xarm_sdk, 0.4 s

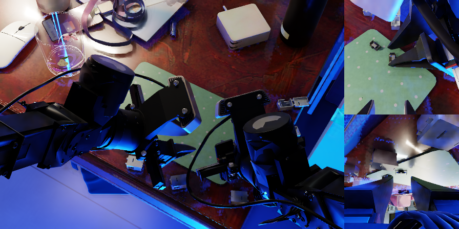R 364 -113 21, 69 24 -68, -33 94 0, 25. L 348 -35 56, 20 -78 -59, -97 -25 0, 25. Camera 0 1 704, 52 -2 -85, 1 -100 3
right.set_servo_cartesian([363.5, -113.2, 21.4, 179.9, 47.1, -160.9])
right.set_gripper_position(240)
left.set_servo_cartesian([347.7, -34.7, 55.9, 179.8, -54.0, -75.4])
left.set_gripper_position(245)

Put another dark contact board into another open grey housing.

right.set_servo_cartesian([364.3, -114.4, 14.3, 179.9, 46.7, -161.0])
right.set_gripper_position(121)
left.set_servo_cartesian([347.6, -34.6, 55.8, 179.8, -54.1, -75.5])
